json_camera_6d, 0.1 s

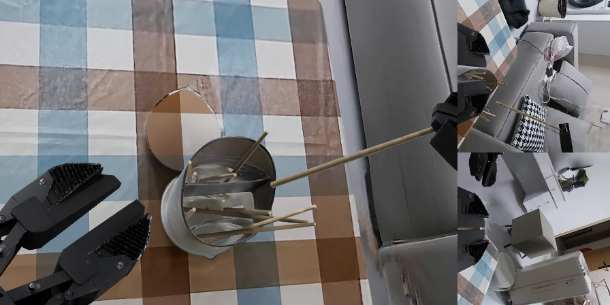R 176 -24 412, -90 -43 7, 37 -65 67, 3. L -88 39 406, 58 -46 67, 71 69 -14, 18. Camera 709, 30 -27 -92
{"right": {"position": [0.176, -0.024, 0.412], "rotation": [0.245, -0.627, -0.739, 0.366, -0.646, 0.670], "gripper": 0.003}, "left": {"position": [-0.088, 0.039, 0.406], "rotation": [0.396, -0.563, -0.725, 0.714, 0.685, -0.142], "gripper": 0.018}}

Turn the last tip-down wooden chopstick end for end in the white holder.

{"right": {"position": [0.178, -0.025, 0.405], "rotation": [0.168, -0.595, -0.786, 0.384, -0.695, 0.608], "gripper": 0.000}, "left": {"position": [-0.087, 0.045, 0.409], "rotation": [0.467, -0.529, -0.708, 0.701, 0.710, -0.068], "gripper": 0.019}}
